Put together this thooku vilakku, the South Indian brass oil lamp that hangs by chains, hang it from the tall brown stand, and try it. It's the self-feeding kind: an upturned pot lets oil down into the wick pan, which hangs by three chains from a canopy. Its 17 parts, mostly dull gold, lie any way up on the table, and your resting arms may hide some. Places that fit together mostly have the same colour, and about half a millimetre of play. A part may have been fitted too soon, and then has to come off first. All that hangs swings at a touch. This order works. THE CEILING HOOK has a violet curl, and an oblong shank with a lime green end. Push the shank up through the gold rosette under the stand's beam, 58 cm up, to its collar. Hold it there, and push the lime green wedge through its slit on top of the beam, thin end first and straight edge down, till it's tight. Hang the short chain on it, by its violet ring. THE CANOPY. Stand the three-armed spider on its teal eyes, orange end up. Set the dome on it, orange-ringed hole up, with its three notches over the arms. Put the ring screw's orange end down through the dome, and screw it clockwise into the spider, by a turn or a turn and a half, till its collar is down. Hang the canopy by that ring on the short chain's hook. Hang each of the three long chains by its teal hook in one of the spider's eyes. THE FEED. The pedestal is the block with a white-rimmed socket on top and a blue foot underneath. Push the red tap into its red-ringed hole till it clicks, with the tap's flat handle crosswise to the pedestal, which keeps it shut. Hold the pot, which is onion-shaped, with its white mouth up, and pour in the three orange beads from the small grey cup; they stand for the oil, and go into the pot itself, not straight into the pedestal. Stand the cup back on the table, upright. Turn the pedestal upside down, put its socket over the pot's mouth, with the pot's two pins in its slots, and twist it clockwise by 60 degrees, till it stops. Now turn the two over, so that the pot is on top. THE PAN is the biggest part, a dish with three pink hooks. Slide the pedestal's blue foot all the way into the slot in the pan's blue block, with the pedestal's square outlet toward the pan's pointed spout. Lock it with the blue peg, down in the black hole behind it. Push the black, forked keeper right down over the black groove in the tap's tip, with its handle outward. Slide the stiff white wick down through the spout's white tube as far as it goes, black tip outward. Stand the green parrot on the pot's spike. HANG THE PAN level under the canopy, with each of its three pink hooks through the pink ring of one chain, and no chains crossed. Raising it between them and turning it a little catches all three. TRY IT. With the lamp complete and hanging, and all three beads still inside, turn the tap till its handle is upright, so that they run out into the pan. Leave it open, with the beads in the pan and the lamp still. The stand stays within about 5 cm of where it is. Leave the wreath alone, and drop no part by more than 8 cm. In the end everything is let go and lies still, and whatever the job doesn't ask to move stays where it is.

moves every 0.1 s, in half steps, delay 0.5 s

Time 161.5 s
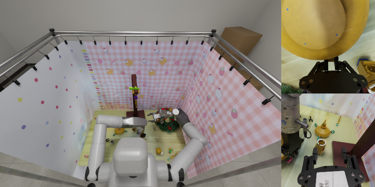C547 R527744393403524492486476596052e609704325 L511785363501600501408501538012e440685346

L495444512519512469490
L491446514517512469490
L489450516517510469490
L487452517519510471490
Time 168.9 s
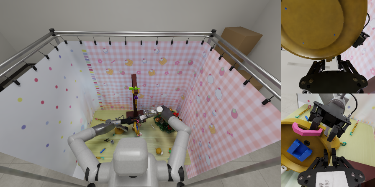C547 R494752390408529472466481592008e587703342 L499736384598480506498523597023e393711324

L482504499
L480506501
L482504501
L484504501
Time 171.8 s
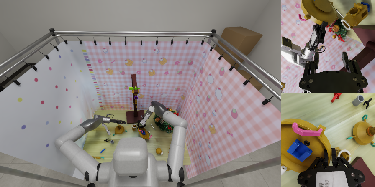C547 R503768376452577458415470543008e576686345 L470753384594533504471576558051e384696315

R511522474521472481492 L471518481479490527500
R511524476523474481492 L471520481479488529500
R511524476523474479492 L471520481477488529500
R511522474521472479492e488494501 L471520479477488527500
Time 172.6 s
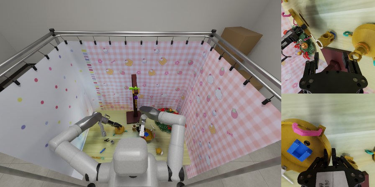C547 R507778368489596475401489501008e571676344 L457762377572569497433571522051e382687311

R513524477521472479492 L471528477475486527500
R513524477521472479492e472508507 L469528479477484527500e523480521
R509514486513482487492e490514506 L469530477475484527500e519492519
R499506486502492498492 L475532473475482523500
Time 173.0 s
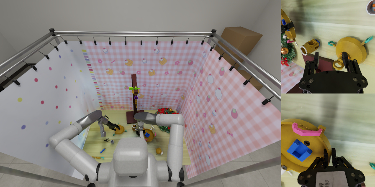C547 R510782364506599491402504482008e567674344 L452767373559580491420560502051e385681313

L475534475475482525500
L471532473473482525500
R502500504 L477530475477484521500e509518518
R502500506 L481528479481486517500
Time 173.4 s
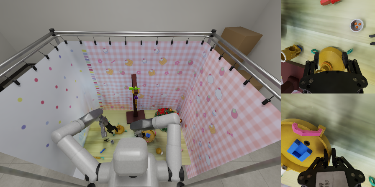C547 R512786360519598508408520467008e562673345 L446772367545587481411542482051e390675317

L489520483483488513500
L490512492492494510500e496522504
L492510494494496506500e488526497
L496508492492494504500
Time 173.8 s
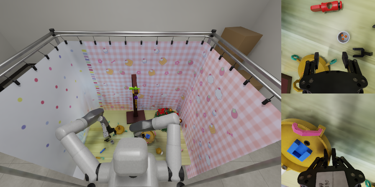C547 R512787359519598508409521465008e562674345 L441779362534589470410522463051e394675322

L494510492492494508500
L492510494492494508500e492524500
L492510492492496508500e486532495
L496510492494494504500
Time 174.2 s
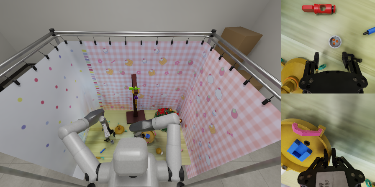C547 R512787359519598509409521465008e562674345 L438782359529589463411510456051e394678324

L498508494494494504500
L496504498
hold
hold
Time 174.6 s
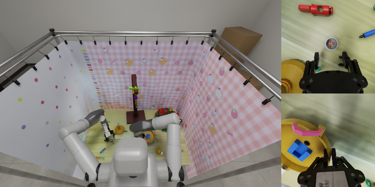C547 R512787359519598509409521465008e562674345 L436784357526588459413503452051e393681324

hold
R500512500500502498492
R500520500
R500522494
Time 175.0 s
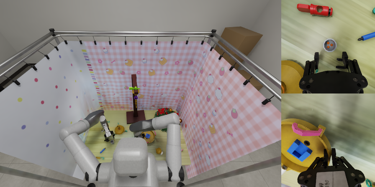C547 R512787359519598509409521465008e562674345 L436785356526587457414500449051e393684324

R498520494
R496518494
R496516494e500524506
R496512496e502522506
R496512496
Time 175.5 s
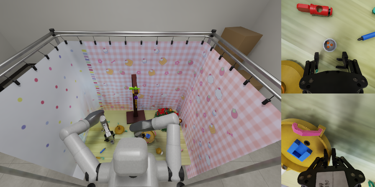C547 R512789360520598509408522466008e561675346 L436785356525587457414500449051e393684324

R498512498
R498512496
R498508496
R498504496
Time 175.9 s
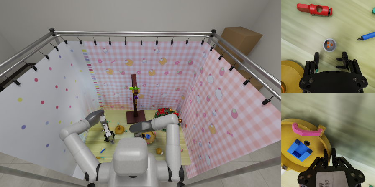C547 R512792360520597509409522465008e561678347 L436785356525587457414500449051e393684324

R498502496
R498502496
R498502496
R498502496
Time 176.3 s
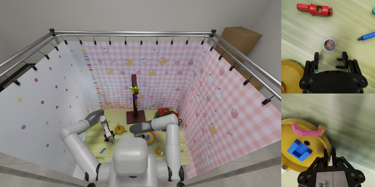C547 R512794360520598509409522466008e561680347 L436785356525587457414500449051e393684324

R498502496
hold
hold
hold
R500500500500500498514
R500500500500500498512
R500500500500500500510
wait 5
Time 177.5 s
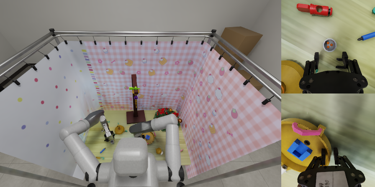C547 R512794359521597509409522465018e560680347 L436785356525587457414500449051e393684324

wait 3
R496470500
R494440498498498502500
R516446509491488514500
R545468518485478521500
R565484517483478521540
R564492511483476521540
R556494504485472519538
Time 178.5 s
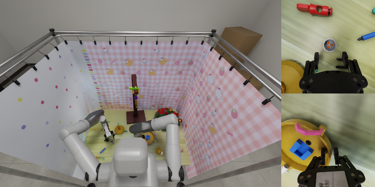C547 R512791358521598508409522465019e563679346 L436785356525587457414500449051e393684324

R548492498485472517519
R540488490485470517509
R538486490487470515500
R537486484487468515500e551524470
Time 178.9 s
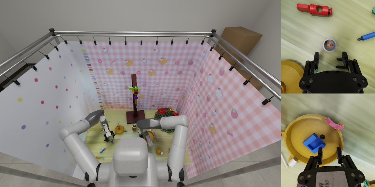C547 R520785361506600500414505448040e579676342 L436785356525587457414500449051e393684324

R535486480487468515500e531488473
R545484472485468513500
R552484464485466513500
R554492450483470515500
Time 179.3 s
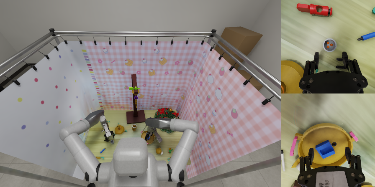C547 R529783360497600491427491432068e594682336 L436785356525587457414500449051e393684324

R555496442483472515500e524460463
R546500452487482511500e517468471
R536500464492490508500
R527502467494494506500
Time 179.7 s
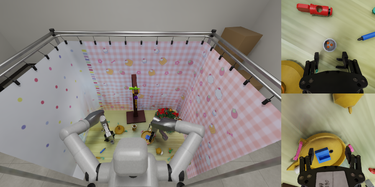C547 R537781356489597479449477417068e602683330 L436785356525587457414500449051e393684324

R521504471494494506500
R515502477494494506500e523520479
R513502483496496504500e523526481
R507502484498498506500
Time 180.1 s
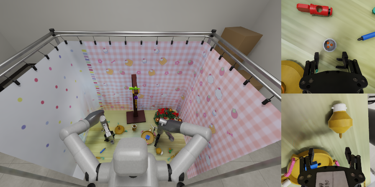C547 R547780346484593467467463413068e607679324 L436785356525587457414500449051e393684324

R507502486
R507500488496498502500
R506500490
R508502492498498502500e515520487
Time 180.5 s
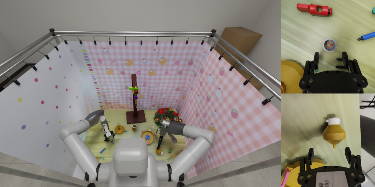C547 R551781340482591462472459413068e611680320 L436785356525587457414499449051e393684324

R506500490e517522485
R500500494
hold
hold
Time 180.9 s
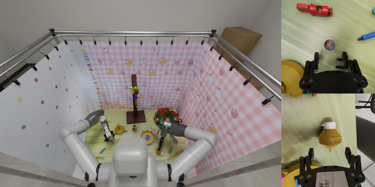C547 R552781337480590460474456414068e614682317 L436785356525587457414500449051e393684324

hold
hold
hold
hold
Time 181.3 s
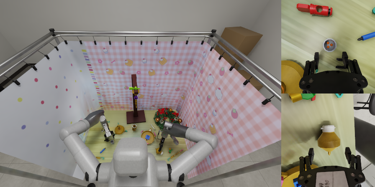C547 R554782336480589459475455414068e616685315 L436785356525587457414499449051e393684324

R496516494500498502500 L506514492502500500493
R493530486 L511530484502500500493
R491536482500498502500 L513534479500500498495
R491532482 L511532478e486534493
R491530484 L511530482e486536491
R491528484e502526502 L513530483
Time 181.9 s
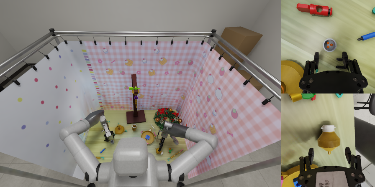C547 R553782336480589459476455414068e616685316 L436786356525587457414500449050e393684324

R494518490e502520500 L508516490
R496506494 L502504496
R500500500500500502476 L500500500500500500475
R500500502500500502476 L502500500500500500475
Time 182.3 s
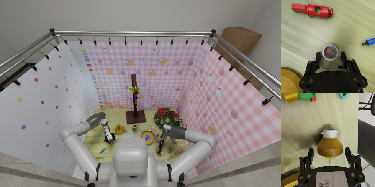C547 R552789333479589460477455413068e616688316 L438792353525587458414500449044e392688324

R500500502500500500484 L502500500500500500484
R500500500500500500489 L500500500500500500489
R500500500500500500489 L500500500500500500489
R500500500500500500489 L500500500500500500489
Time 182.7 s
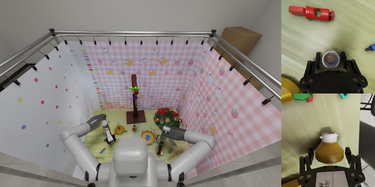C547 R551791332479589459477455414068e616691317 L439795351525587458414500449044e391691323

R500466500 L500464500
R500430500 L500430500
R500448504 L500448506
R500482506 L500482506
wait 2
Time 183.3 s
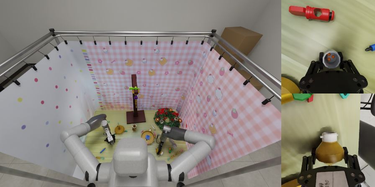C547 R551790331479589459478454414057e616691316 L439794350525587457414499449031e391690323

hold
hold
hold
hold
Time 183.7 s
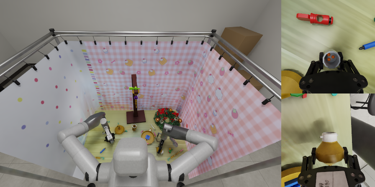C547 R551783332479589459478455414057e617688314 L439787351525587457414500449031e389687321

hold
hold
hold
hold
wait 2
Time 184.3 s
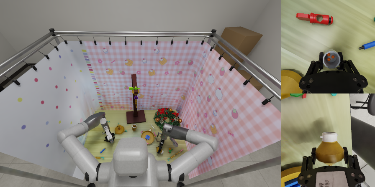C547 R551783332479589459478455414057e617688313 L439786351525587458414500449031e389686321

R486494507500502510490 L520478511506500500490
R471488515499506520490 L537456522512500501490
R467486519501508524490 L547444530516502501490
R481492511501506516490 L529466519510502500490
R479490511499506516490 L531466517510502500490
R469486517499508522490 L537456522514500503490
R467484521499508524490 L549442530518502501490
R481492513499506514490 L531464519512502499490
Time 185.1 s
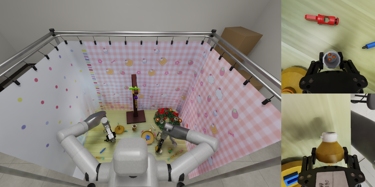C547 R547781333470586459480453414057e618688313 L443781353525589462414502448031e390684320

R481492511499506514490 L529466519512504499490
R471488515501508522490 L537456526516502501490e516464503
R469486521501508524490 L547442534520504499490e522456503
R481492513499506514490 L527464521512502501490
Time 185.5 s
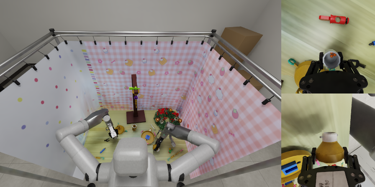C547 R542778336456581461483450415057e619690311 L450773357524592470414505449031e391679320

R481492511497506514490 L525466521514502499490
R473488515495510522490 L535456528520504497490
R471488519495512524490 L542444536524504497490
R483494511497508512490 L527464523514502499490
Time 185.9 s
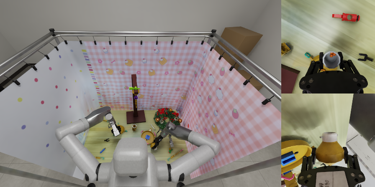C547 R536775339443574463486448416057e620692310 L457765362524595479414511451031e392674320

R483494511495508512490 L527466523516504497490e512472497
R475488515493512520490 L535458534522506497490e514468495
R475492517491512522490 L536450538526506497490
R473492517489514522490 L542452538526506495490
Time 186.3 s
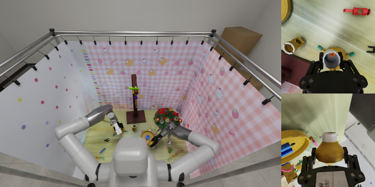C547 R531773342432564465489444418057e620694310 L463756367525596490413517453031e394669319

R469490517487516521490 L546454540528506495490
R475494513489512516490 L541462534524506495490
R475494513489512516490 L544472536524508497490
R471490517485516519490 L552478542528510497490
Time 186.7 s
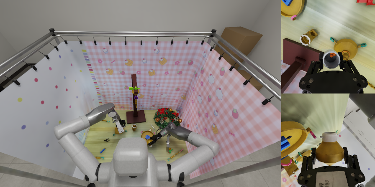C547 R527770345422554469490440421057e620696310 L469748373526596502412525459031e397665318

R477496511487512515490 L549482534522510497490
R482498509487510513490 L549498530518508499490
R477494513485514515490 L556510539520510499490
R477496513485514515490 L562516537520512499490
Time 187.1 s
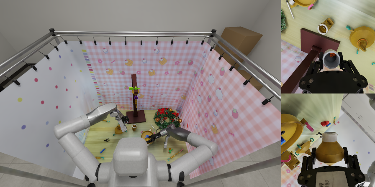C547 R522768348412540474491432427057e619699311 L477740381530594519412535467031e399662318

R479496511485512515490e491510514 L560520537520512501490
R480496509483512515490 L563524535518512501490
R480500507483512513490 L563528533516512501490
R486502503490508508490 L539520520510508500490
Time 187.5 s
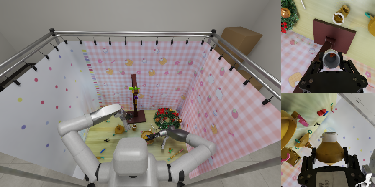C547 R519766351406528479492425434057e619702312 L485737388532589531411540477031e402660321

R484498507483510511490 L516510505
R477492515475516517490 L504502502
R473496513471516519490
R473494513471516519490
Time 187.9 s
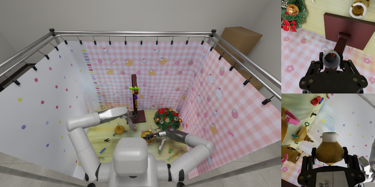C547 R515764354402514488495417445057e618705314 L499741397536583542410542493031e411661328

R473494513469516517490
R473496513467516517490
R475494511467514517490
R475496511467512515490
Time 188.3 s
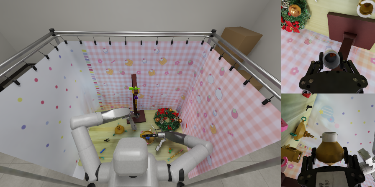C547 R512763357400503498498409458057e617708314 L502743399536582543409542496031e414662331

R475494511467512515490
R476494509465510514490
R478494507463508514490
R478494509465508514490
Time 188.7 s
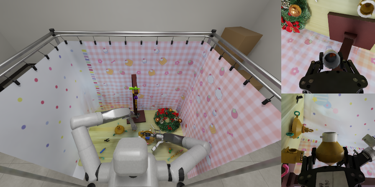C547 R508761361401491512506402479057e616712315 L502743399536582543409542496031e414662331

R478494509465508514490
R478496507463508512490
R480494507463506512490
R482492507463504514490
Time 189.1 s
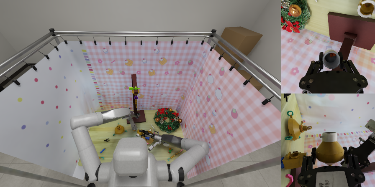C547 R505760365404486524515401503057e615714315 L502743399537582543409542496031e414662331

R482494509465504514490
R480496507465504514490
R480496507465502516490
R482494507463500516490
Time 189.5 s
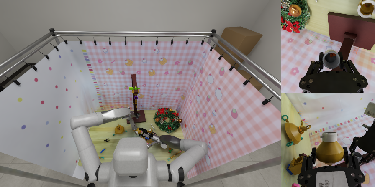C547 R502759368408485536526407527057e614716316 L502743399537582543409542496031e414662331

R484494507463500516490
R484492507467500517490
R484494507467498519490
R486492509467498519490
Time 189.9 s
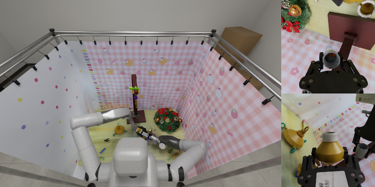C547 R500758371411486544537421549057e613716316 L502743399537582544409542496031e414662331

R486494509467496519490
R486494507467496521490
R488496507469496521490
R490498508469494523490e485496519
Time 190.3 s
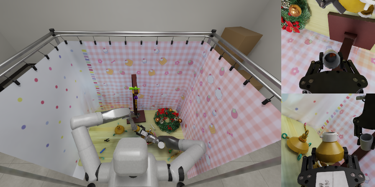C547 R498757373414487549546442567057e613717317 L502743399537582544409542496031e414662331

R490498508469492523490e485498521
R490500508471492521490
R492498508471494523490
R492500508469492525490
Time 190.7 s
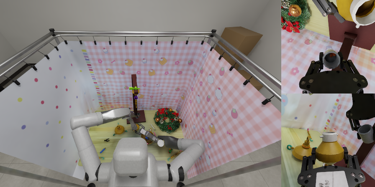C547 R497756376415487551552467579057e611717319 L502743399537582544409542496031e414662331

R490500506469492525490
R492500508471492523490
R492500506471492525490
R492498508471494525490e498528490
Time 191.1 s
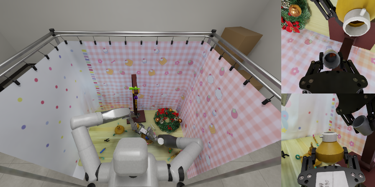C547 R496755378416484551553496585057e609717322 L502743399537582544409542496031e414662331

R490498506471492525490e499532486
R496498508471494525490
R500502508483498513490
hold
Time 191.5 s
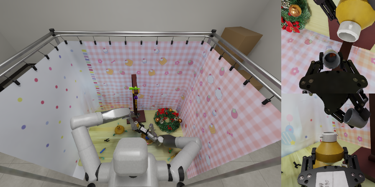C547 R496755381416481551547524585057e607718323 L502743399537582544409542496031e414662331

hold
R496500498
R496500498
hold
